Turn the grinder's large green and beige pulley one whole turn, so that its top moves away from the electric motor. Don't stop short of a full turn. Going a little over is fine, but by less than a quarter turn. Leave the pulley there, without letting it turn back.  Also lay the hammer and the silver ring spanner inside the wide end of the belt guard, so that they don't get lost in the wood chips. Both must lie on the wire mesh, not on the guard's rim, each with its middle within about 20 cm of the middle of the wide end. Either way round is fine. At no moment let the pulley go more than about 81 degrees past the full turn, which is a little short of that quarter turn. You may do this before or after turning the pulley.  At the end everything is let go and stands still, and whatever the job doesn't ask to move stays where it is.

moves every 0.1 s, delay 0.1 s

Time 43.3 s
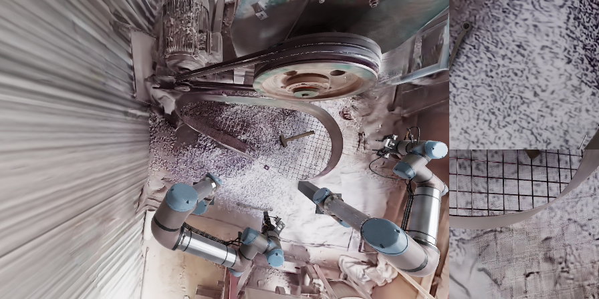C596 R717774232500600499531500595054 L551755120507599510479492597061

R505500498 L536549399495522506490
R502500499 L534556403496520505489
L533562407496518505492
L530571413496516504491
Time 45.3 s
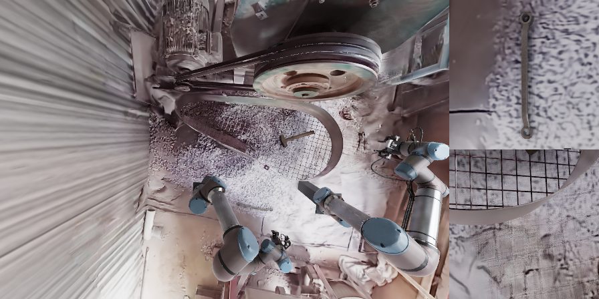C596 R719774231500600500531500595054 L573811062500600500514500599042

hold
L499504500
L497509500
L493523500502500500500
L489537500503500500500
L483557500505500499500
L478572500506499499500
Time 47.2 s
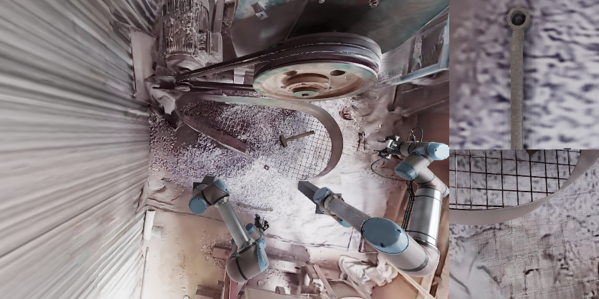C596 R719774231500600500531500595054 L552883060502598521512479597042

L481562500505500499500
L486547501504500499500
L491530501
L495518501
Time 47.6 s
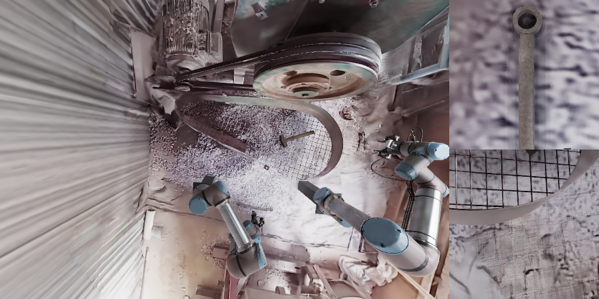C596 R719774231500600500531500595054 L547899060503597525512475596042

L498509501
L499504500
hold
hold
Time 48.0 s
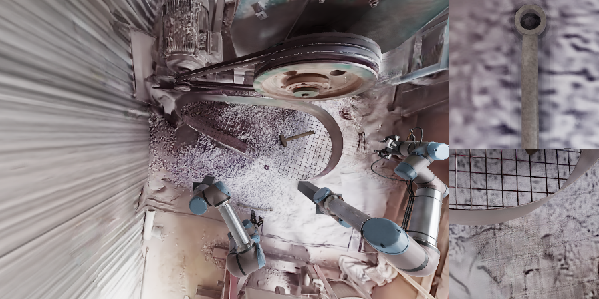C596 R719774231500600500531500595054 L546903060503596526511474596042

hold
hold
hold
hold
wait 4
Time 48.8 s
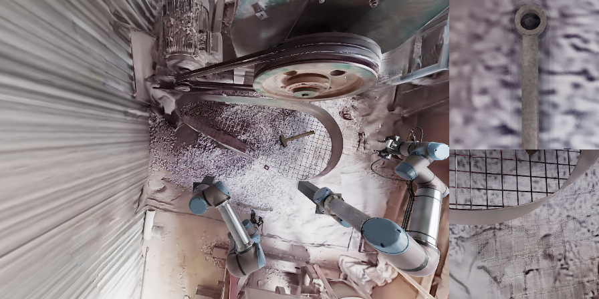C596 R719774231500600500531500595054 L546903060503596526512474596042

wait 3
L504504501
L509508501
L520519502
L530530504500499500500
L530537506
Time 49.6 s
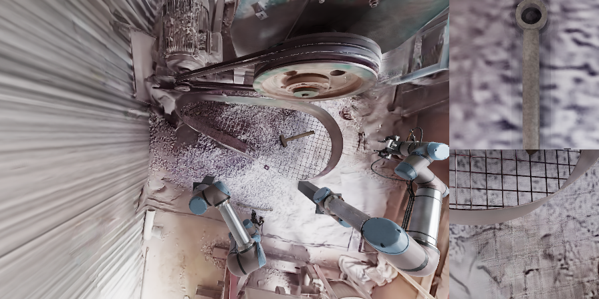C596 R719774231500600500531500595054 L548904060503597526511474596042

L527542507
L519538508
L512533508
L506526507
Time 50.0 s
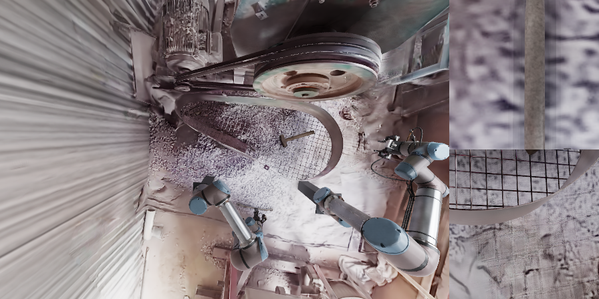C596 R719774231500600500531500595054 L555913061503597526511474596042

L503521506
L502515504
L501510503
L500506502
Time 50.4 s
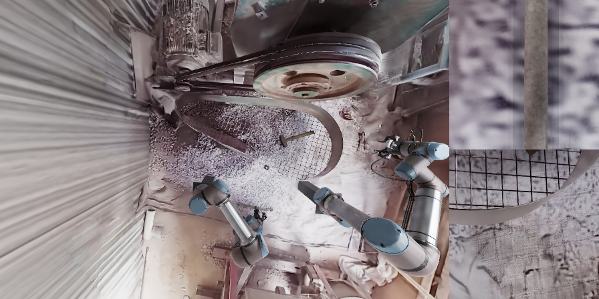C596 R719774231500600500531500595054 L556918063503597526511474596042

L500504502
L500503501
L500502501
hold
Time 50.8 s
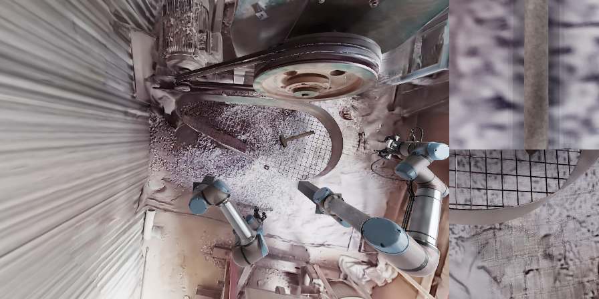C596 R719774231500600500531500595054 L556919063503597526511474596042

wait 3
L500499500
L500497499
L500497499500500500460
L500497499500500500460
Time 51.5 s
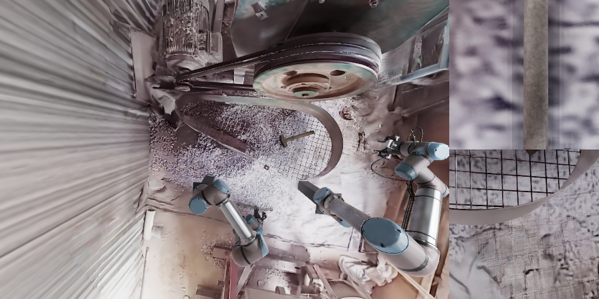C596 R719774231500600500531500595054 L556919063503597526511474596042

L500497499500500500460
L500498499
L500498499500500500465
L500499499500500500480
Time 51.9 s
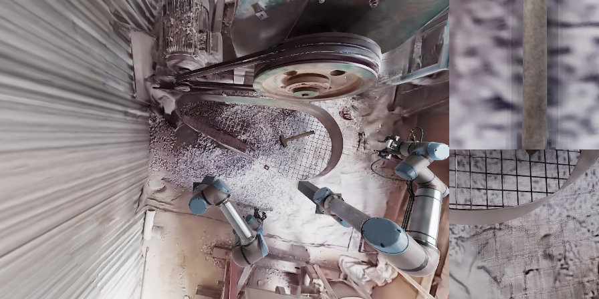C596 R719774231500600500531500595054 L556919063503597526511474596020

L500499499500500500482
L500500499500500500482
L500500500500500500482
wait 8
L500495498
L500489497
L499476495
L499464493
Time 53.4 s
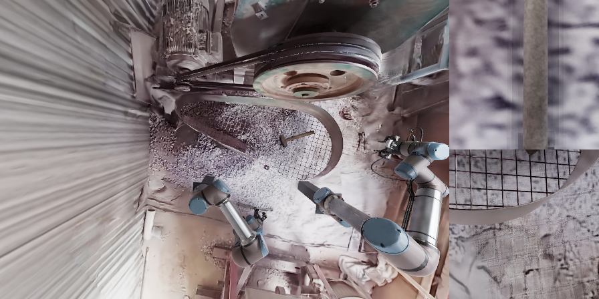C596 R719774231500600500531500595054 L556918063503597526511474596019

L498446496499499500490
L499431499498498500490
L499414503496497500490
L499402505495497501490
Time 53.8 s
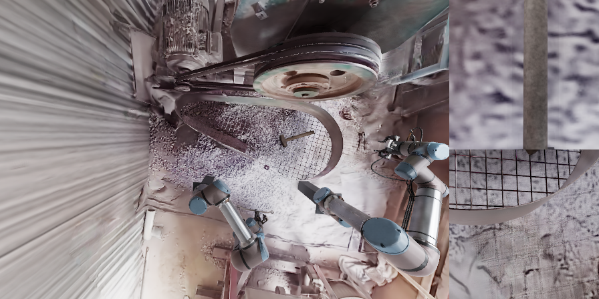C596 R719774231500600500531500595054 L556906061503597525510475596019

L499394508495496501490
L499390509494496501490
L499388509494496500490
L499387510494496500490
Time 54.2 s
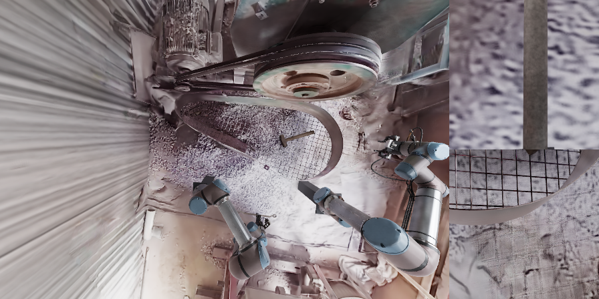C596 R719774231500600500531500595054 L556881063502598521507479597019

L498386510494496500490
L498386510495496500490
L498386510495496500490
L498386510495497501490
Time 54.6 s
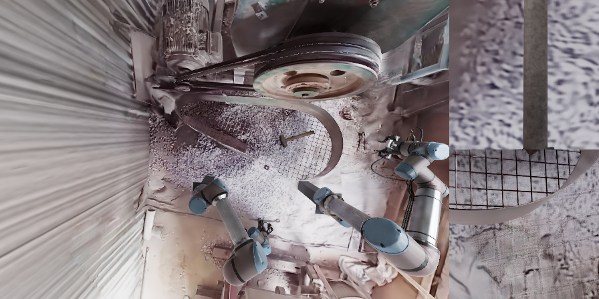C596 R719774231500600500531500595054 L556854065502599516504484599019

L499386511494497501490
L499386511494496501490
L499387515494496500490
L500387519494495500490
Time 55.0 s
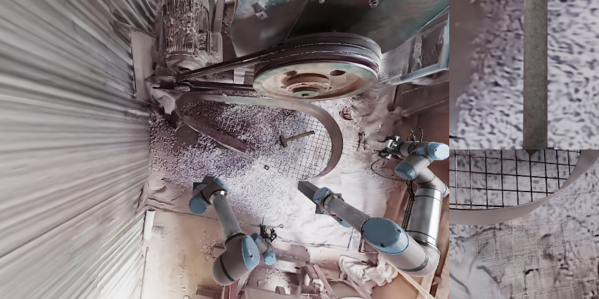C596 R719774231500600500531500595054 L556826067501599512501488599019

L501389527495495500490
L502391533495495500490
L505395543495494500490
L507399551495493500490
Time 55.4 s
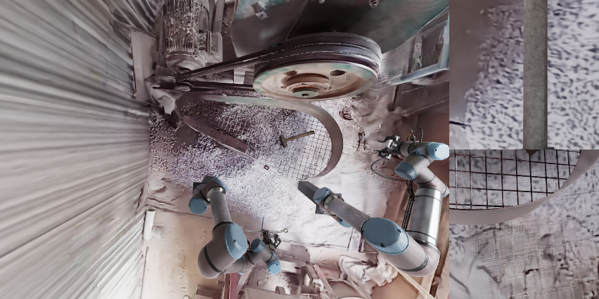C596 R719774231500600500531500595054 L556800072500600507497493600019

L509407563495492500490
L510414572496492500490
L512424582496491500490
L514433589497491500490
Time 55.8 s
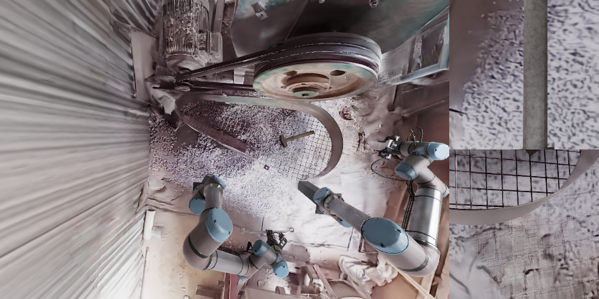C596 R719774231500600500531500595054 L559777087500600503491497600018

L515445597497490500490
L516455602498490500490
L517466606498490500490
L518474608499490500490
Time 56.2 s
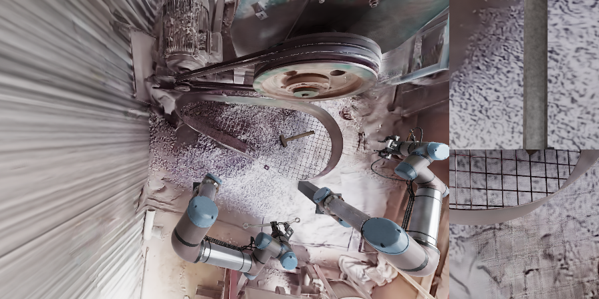C596 R719774231500600500531500595054 L562763109500600501483499599018

L519482610499491500490
L520488611499491500490
L523494611499491500490
L526500611498492500490
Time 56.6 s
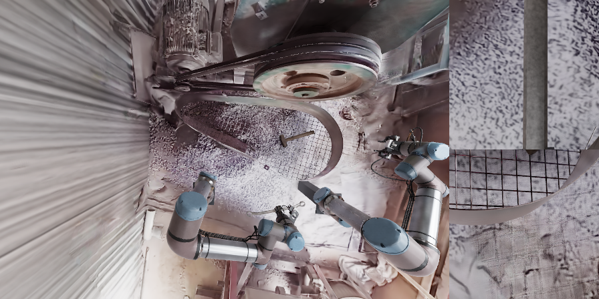C596 R719774231500600500531500595054 L567758136500600500475500597019

L532505609498493499490
L538509607497494499490
L545513603496495499490
L551517600495496498490
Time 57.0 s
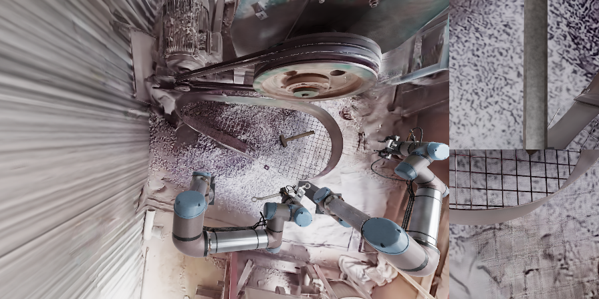C596 R719774231500600500531500595054 L574759162500600499469502595019

L557522596494498498490
L562525593493499498490
L566529589492500497490
L569531586491501497490
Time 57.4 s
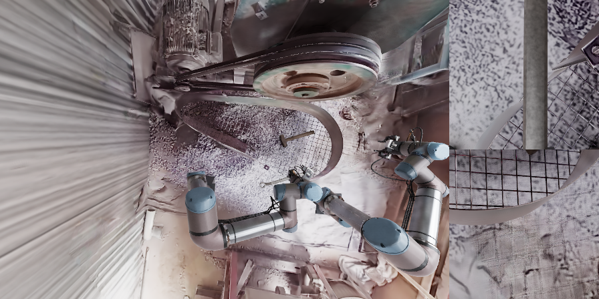C596 R719774231500600500531500595054 L587763185502600494467506594019

L571533584491501497490
L572534583491501497490
L571541579491501497490
L570548575491501497490
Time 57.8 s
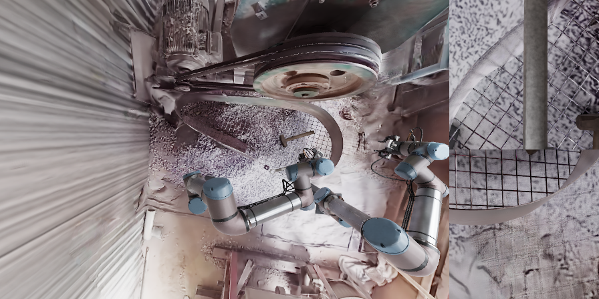C596 R719774231500600500531500595054 L604770205504599487468514594019

L564563563492501498490
L559576551493501498490
L547588532495501499490
L537596517496501499490
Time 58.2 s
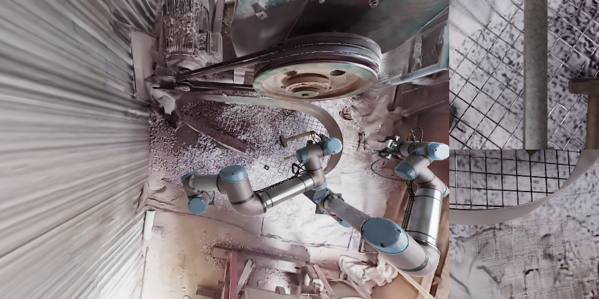C596 R719774231500600500531500595054 L620784221506598480469521593019

L526592503
L517587494
L510569491
L506553490
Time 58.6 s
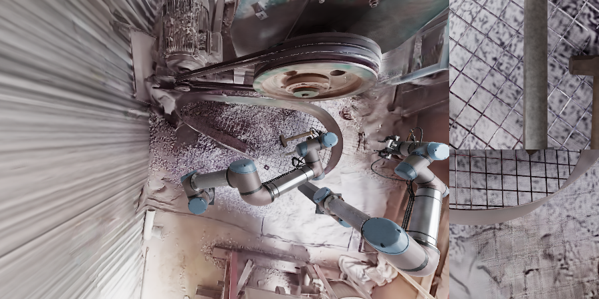C596 R719774231500600500531500595054 L628806224507597478470524592019

L503536492
L502522494
L501512496
L500507497
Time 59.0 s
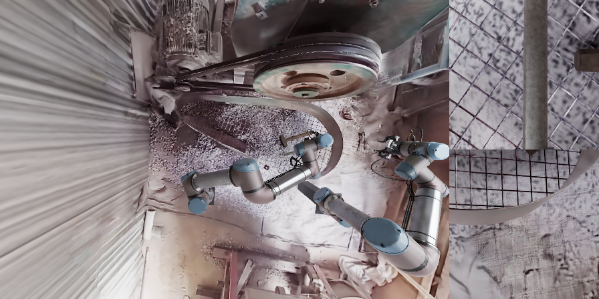C596 R719774231500600500531500595054 L629816222507597477470524592019

L500504498
L500502498
L500501499
hold
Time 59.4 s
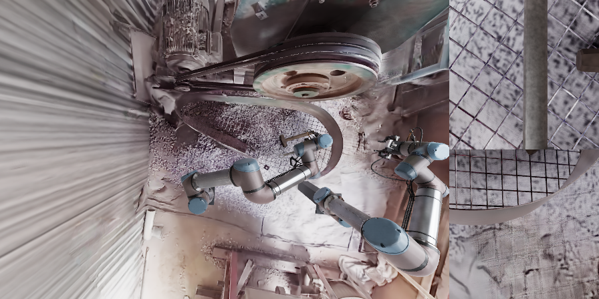C596 R719774231500600500531500595054 L629817222507597477470524592019

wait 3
L500504500
L500508499
L501522495
L502534492
L503549488
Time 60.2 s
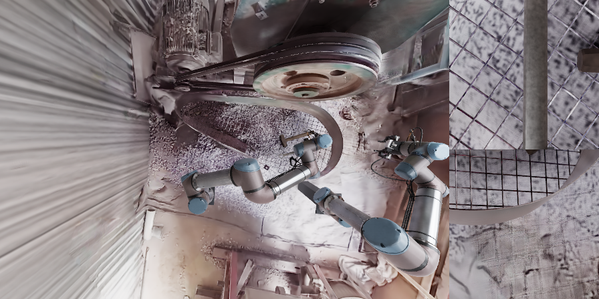C596 R719774231500600500531500595054 L629819221507597477470524592019

L504561486
L504562486
L504561486
L503549489
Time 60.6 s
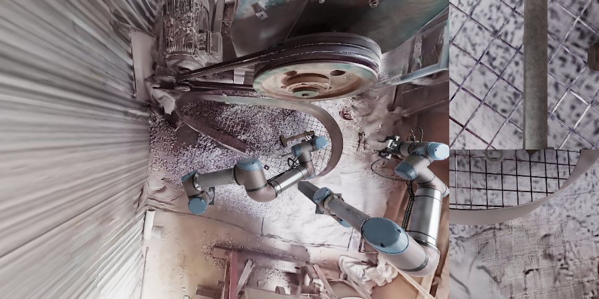C596 R719774231500600500531500595054 L630832218507597477470524592019

L502538491
L502528494
L501521495
L501516496
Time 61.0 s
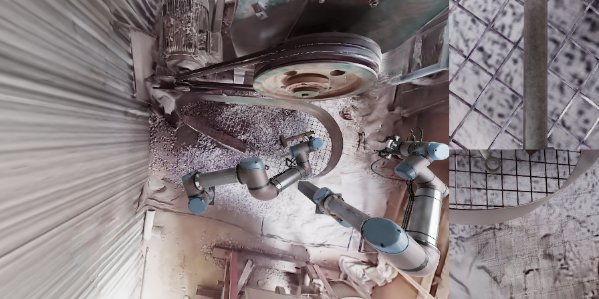C596 R719774231500600500531500595054 L630842216507597477470524592019

L501513497
L501509498
L501506499
L501503500500500500530
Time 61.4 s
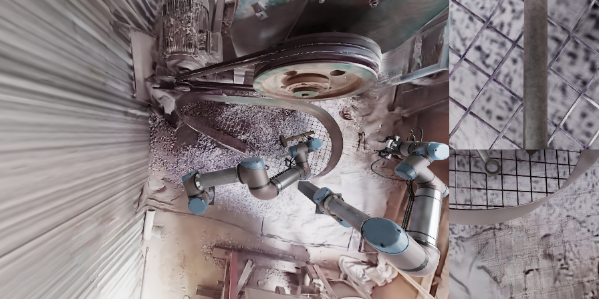C596 R719774231500600500531500595054 L630846215507597477470524592019

L501501500500500500530
L501500500500500500530
L501499500500500500530
L500499500500500500529
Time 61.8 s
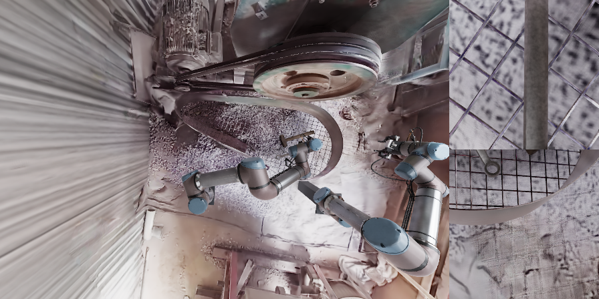C596 R719774231500600500531500595054 L631846215507597477470524592027

L500500500500500500513
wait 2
L499495501
L499490503
L498475506
L498461509
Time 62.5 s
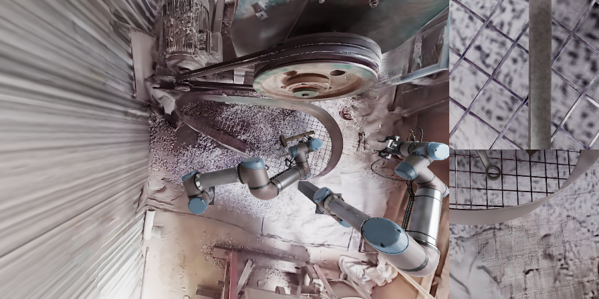C596 R719774231500600500531500595054 L631845215507597477470524592049

L497441515
L497426519
L498413523
L499403525
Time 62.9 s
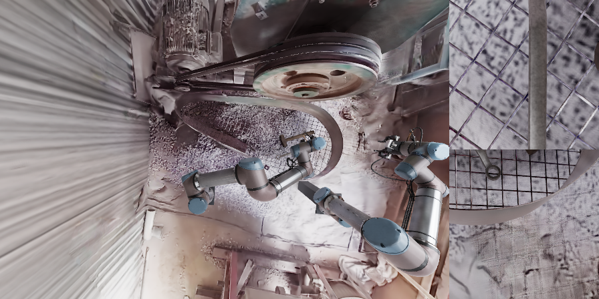C596 R719774231500600500531500595054 L630834218506597477470524592049

L500399527
L500396527
L501396528
L501397527
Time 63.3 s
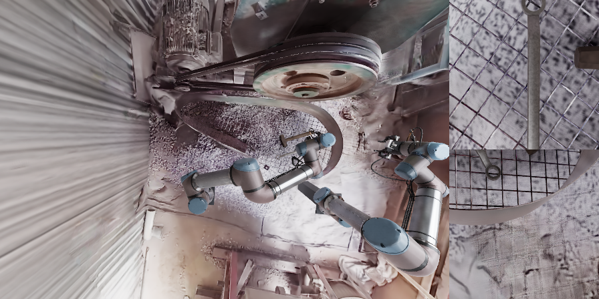C596 R719774231500600500531500595054 L630811224506597477470524592049

L500407525
L500416522
L499435517
L499450513
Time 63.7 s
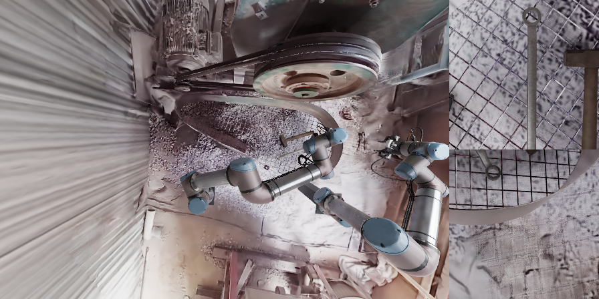C596 R719774231500600500531500595054 L630788230506597477470524592049

L499467509
L499480506
L500488504
L500493503
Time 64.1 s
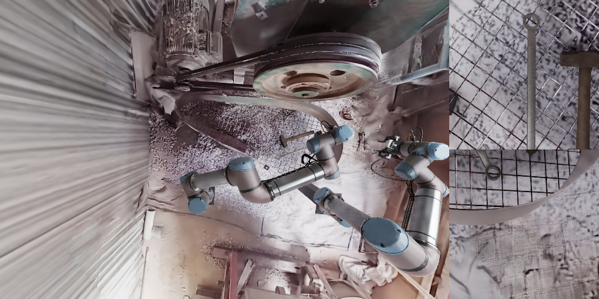C596 R719774231500600500531500595054 L630779232506597477470524592049

L500496502
L500497502
L499498502
hold
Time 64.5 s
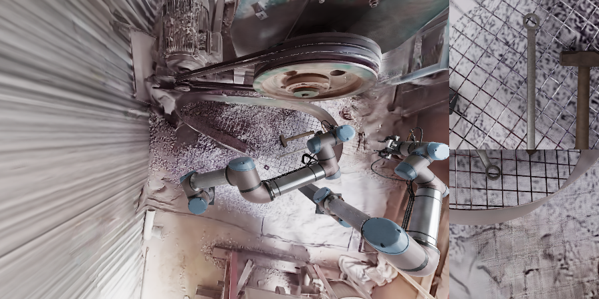C596 R719774231500600500531500595054 L630778232507597477470524592049

hold
hold
hold
hold
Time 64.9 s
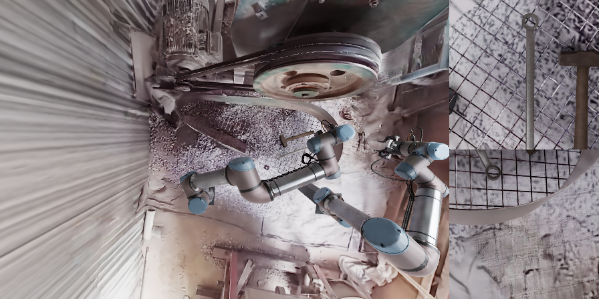C596 R719774231500600500531500595054 L630778233507597477470524592049

hold
hold
hold
hold
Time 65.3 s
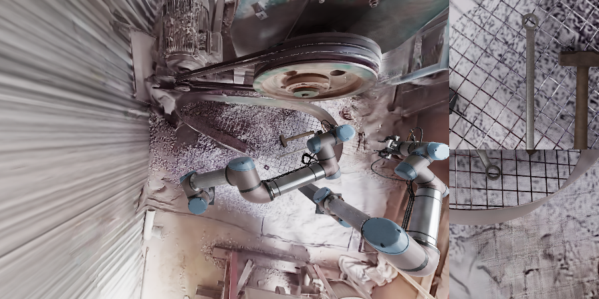C596 R719774231500600500531500595054 L630778233507597477470524592049

hold
hold
hold
hold
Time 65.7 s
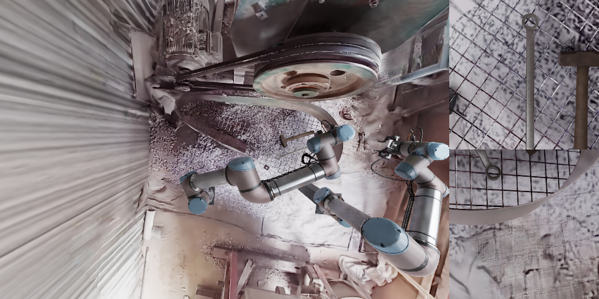C596 R719774231500600500531500595054 L630778233507597477470524592049

hold
hold
hold
hold
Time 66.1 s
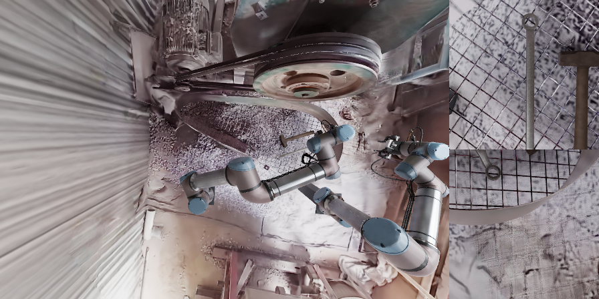C596 R719774231500600500531500595054 L630778233507597477470524592049

done
